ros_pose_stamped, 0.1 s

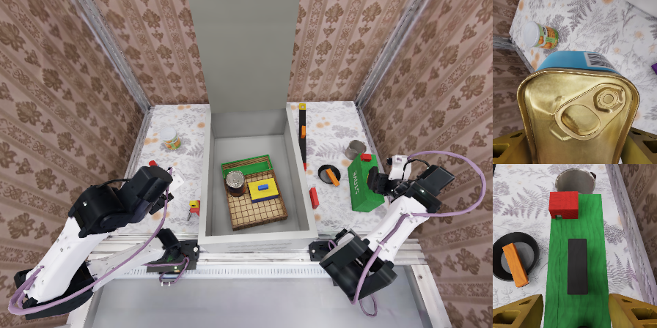R 214 -441 177, 70 -8 -71, -12 -99 -1, 44. L 153 285 278, 67 12 -73, -57 -54 -61, 54. Camera -108 3 845, 50 3 -87, 0 -100 -3
right_pose: {position: {x: 0.2142, y: -0.4406, z: 0.1765}, orientation: {x: 0.922, y: -0.057, z: 0.382, w: 0.019}}
right_gripper: {position: 0.0440}
left_pose: {position: {x: 0.1532, y: 0.2846, z: 0.2776}, orientation: {x: -0.829, y: 0.422, z: -0.291, w: 0.222}}
left_gripper: {position: 0.0542}

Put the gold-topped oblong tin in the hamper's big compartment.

right_pose: {position: {x: 0.2141, y: -0.4407, z: 0.1767}, orientation: {x: 0.922, y: -0.057, z: 0.382, w: 0.019}}
right_gripper: {position: 0.0436}
left_pose: {position: {x: 0.1525, y: 0.2619, z: 0.2806}, orientation: {x: -0.790, y: 0.499, z: -0.293, w: 0.201}}
left_gripper: {position: 0.0141}
